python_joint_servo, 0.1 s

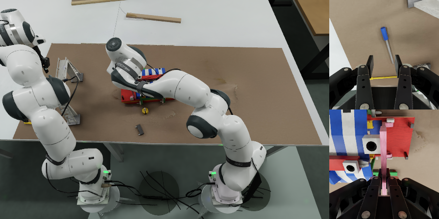R joints 47 36 5 -63 -17 106 -131, 511 183 194, 26 -3 -96, -11 99 -6, 9. L joints 10 24 18 -80 0 91 37, 542 695 188, -22 0 -97, -12 -99 3, 40. Camera -189 -7 1126, 46 -1 -89, 0 -100 2
right.servo_j([0.828, 0.634, 0.084, -1.105, -0.289, 1.847, -2.290])
right.gripper.move(0.009)
left.servo_j([0.181, 0.411, 0.316, -1.400, -0.005, 1.589, 0.640])
left.gripper.move(0.040)

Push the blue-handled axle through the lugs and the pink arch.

right.gripper.move(0.000)
left.servo_j([0.177, 0.403, 0.322, -1.514, -0.024, 1.693, 0.545])
